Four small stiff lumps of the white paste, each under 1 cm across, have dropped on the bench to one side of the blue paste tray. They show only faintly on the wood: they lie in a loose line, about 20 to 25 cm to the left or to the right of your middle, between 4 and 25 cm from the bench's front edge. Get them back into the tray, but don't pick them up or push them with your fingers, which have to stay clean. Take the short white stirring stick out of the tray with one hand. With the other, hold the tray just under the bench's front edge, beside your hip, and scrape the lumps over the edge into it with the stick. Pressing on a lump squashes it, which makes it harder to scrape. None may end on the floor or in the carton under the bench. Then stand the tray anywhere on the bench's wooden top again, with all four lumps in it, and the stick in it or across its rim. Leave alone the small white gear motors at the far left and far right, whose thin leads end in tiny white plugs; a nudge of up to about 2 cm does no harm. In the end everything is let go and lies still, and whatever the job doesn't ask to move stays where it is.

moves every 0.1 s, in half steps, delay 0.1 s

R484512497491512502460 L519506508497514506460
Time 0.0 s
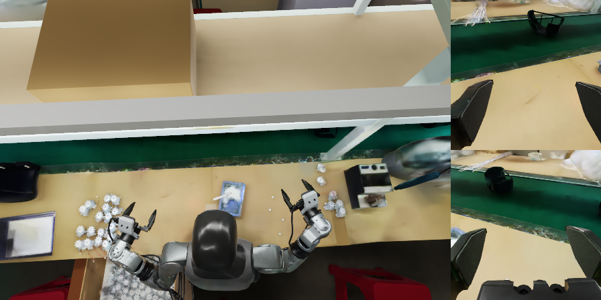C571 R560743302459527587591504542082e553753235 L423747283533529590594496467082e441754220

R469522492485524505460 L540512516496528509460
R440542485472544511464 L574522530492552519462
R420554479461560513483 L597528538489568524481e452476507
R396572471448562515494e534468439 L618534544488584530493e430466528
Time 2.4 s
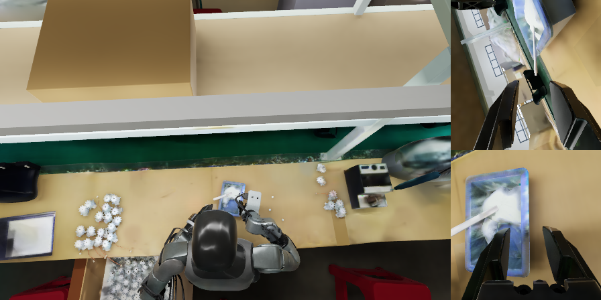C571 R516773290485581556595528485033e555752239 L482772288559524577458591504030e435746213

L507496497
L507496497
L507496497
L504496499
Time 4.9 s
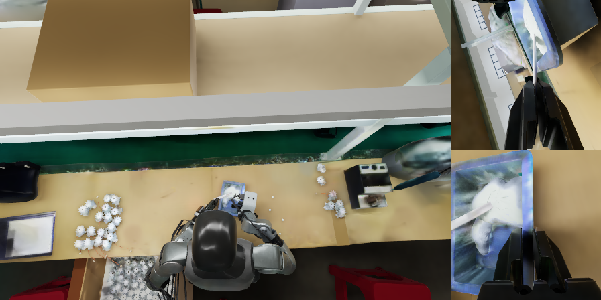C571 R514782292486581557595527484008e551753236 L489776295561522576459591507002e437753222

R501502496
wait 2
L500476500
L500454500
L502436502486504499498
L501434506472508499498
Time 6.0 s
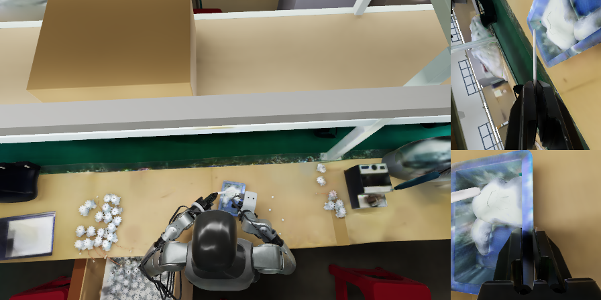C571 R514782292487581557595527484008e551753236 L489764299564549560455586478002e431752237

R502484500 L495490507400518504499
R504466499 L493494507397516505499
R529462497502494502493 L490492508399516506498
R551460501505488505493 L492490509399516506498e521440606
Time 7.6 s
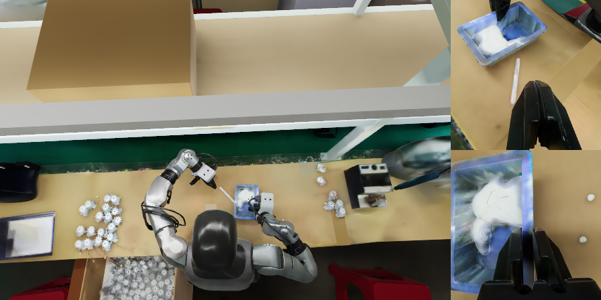C571 R529775288481581555596526494008e565741231 L488759302557560444433495426000e440721287

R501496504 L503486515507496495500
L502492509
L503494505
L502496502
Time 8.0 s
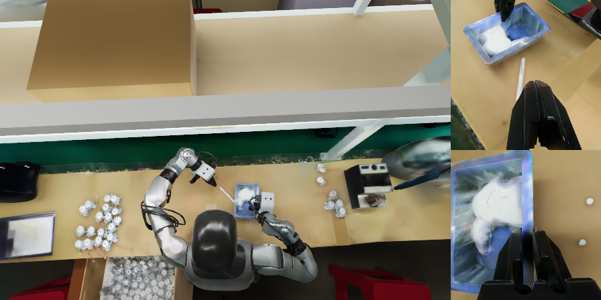C571 R529774289481581556596527493008e566741231 L488758304559561447434498425000e440720287

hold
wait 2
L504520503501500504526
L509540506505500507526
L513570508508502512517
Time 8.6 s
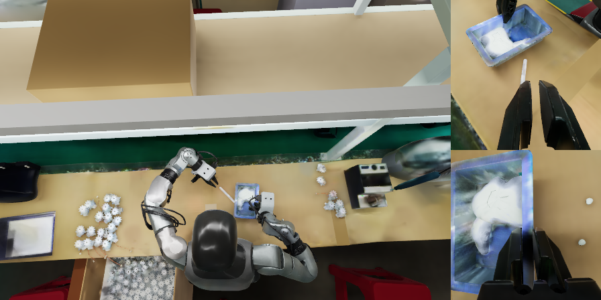C571 R529774289481581556596527493008e566741231 L490759304559561447434499425016e441721287

L513590508511500516500
L510588510511500516500
L506580509511500516500
L502562509510500512500
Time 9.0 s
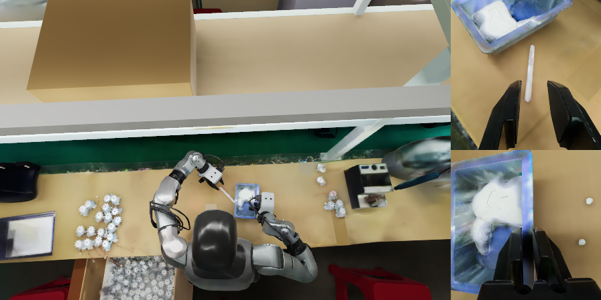C571 R529774289481581556596527493008e566741231 L493772305555568451433499426025e447727288

L499550506508500512500
L493530503504500509500
L494518499
L492510497
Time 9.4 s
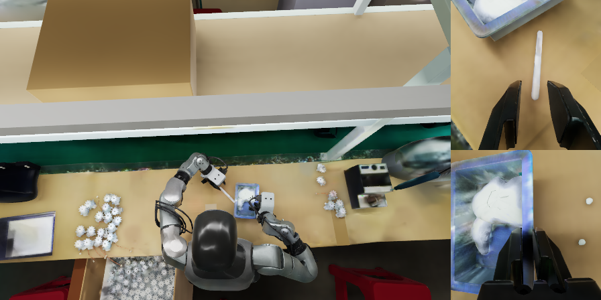C571 R529774289481581556596527493008e566741231 L494778307552572454434500425025e451730288

L492508497
L494508497
L495508495
L495508495
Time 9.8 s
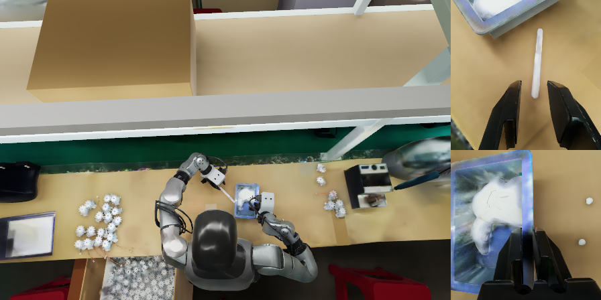C571 R529774289481581556596527493008e566741231 L494779307551572454434500425025e451730288

L496506497
hold
hold
hold
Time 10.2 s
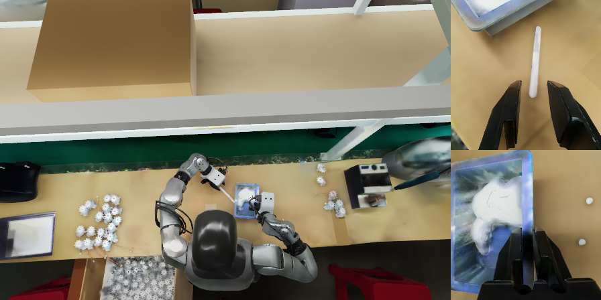C571 R529774289481581556596527493008e566741231 L494779306551573454434499425025e451730288

hold
L503516494498500500495
L508532491500498500495
L507534493
L502528498
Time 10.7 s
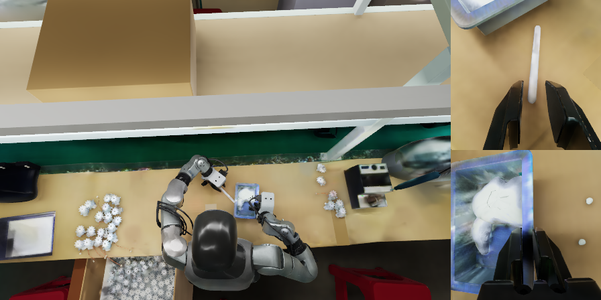C571 R529774289481581556596527493008e566741231 L494783305551572453434498425021e452732287

L502522500
L500520502
L497512504
L497504504
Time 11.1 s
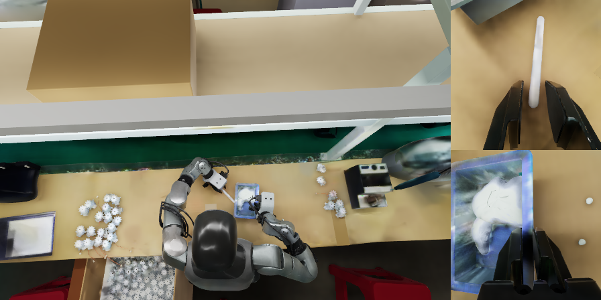C571 R529774289481581556596527493008e566741231 L495787305551573454434499425021e455735286

L496504501498498500479
L496504501498498500479
L498504502498496500492
L498504500500496500494
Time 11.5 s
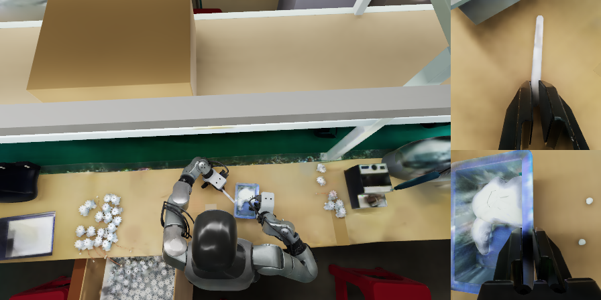C571 R529774289481581556596527493008e566741231 L495787305551572453433499426007e457736286

L498504500500496502494
L498504500500500502494
hold
hold
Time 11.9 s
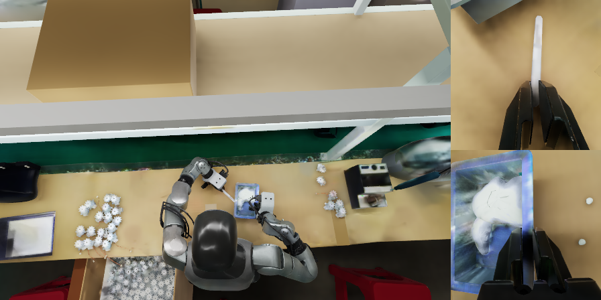C571 R529774289481581556596527493008e566741231 L495787305552572454434499425007e456736286

hold
hold
hold
L481486505496494497494
L462470509495490495494
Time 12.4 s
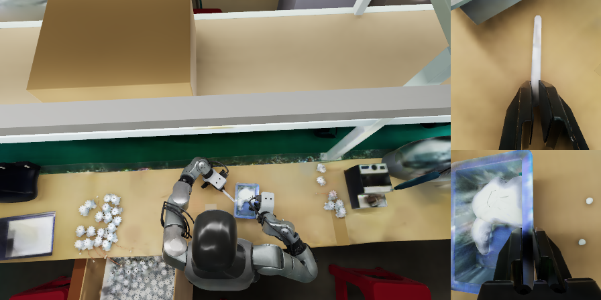C571 R529774289481581556596527493008e566741231 L495787305552572454434500425007e455735286

L454436506495484495494
L474406497496480491494
L508380479501474496494
L539370463502472502494
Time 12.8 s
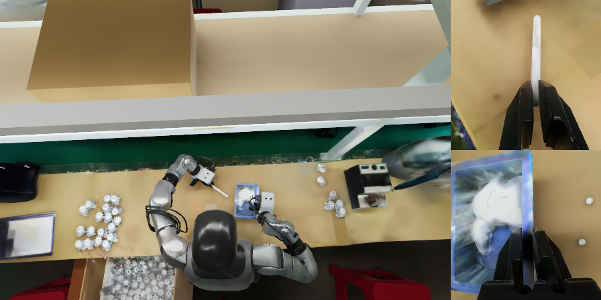C571 R529774289481581556596527493008e566741231 L484776308557573462446498416007e441727285

L568404454507466520494
L584446452508464536494
L581486460508466544494
L567506470508466546494
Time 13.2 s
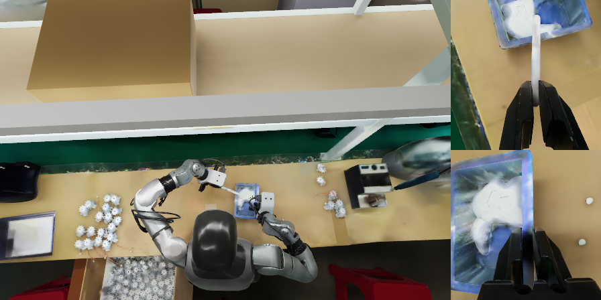C571 R529774289481581556596527493008e566741231 L495761303553582478465497406007e436712285

L546508482506472534494
L532502492505478525494
L516494499504488511494
L510490502504494503494
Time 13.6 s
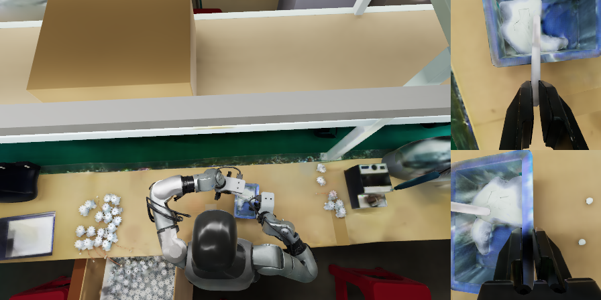C571 R529774289481581556596527493008e566741231 L503764299535593487480494402007e448709290

L506488503
L510486502
L510486500503504494494
L510486500503504494494
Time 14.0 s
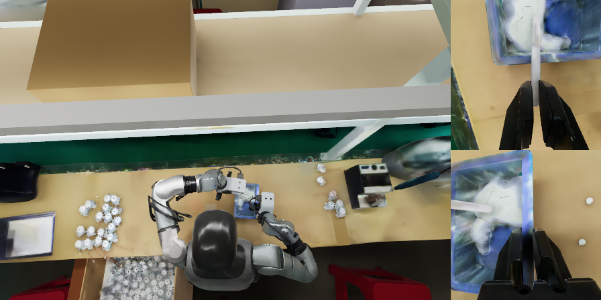C571 R529774289481581556596527493008e566741231 L503764299534593489483494402007e450709290

L508490499
L506494501
L502496500
hold
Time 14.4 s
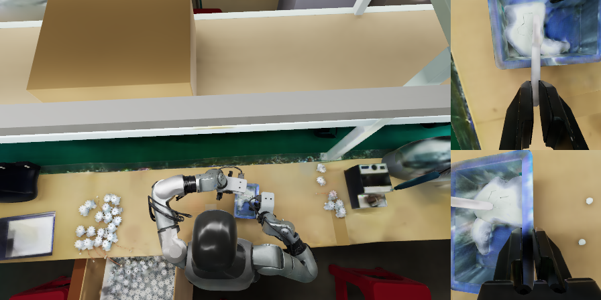C571 R529774289481581556596527493008e566741231 L504763300536593489482496402007e450708290

hold
hold
hold
L502512509501500494494
L507524518502500490494
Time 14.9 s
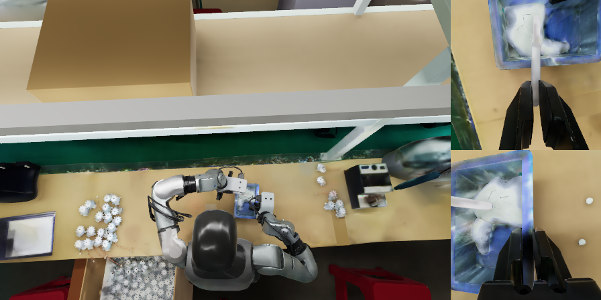C571 R529774289481581556596527493008e566741231 L504763300536593489482496402007e449709290

L505530517504500491494
L502528513503500494494
L499524506
L497524506
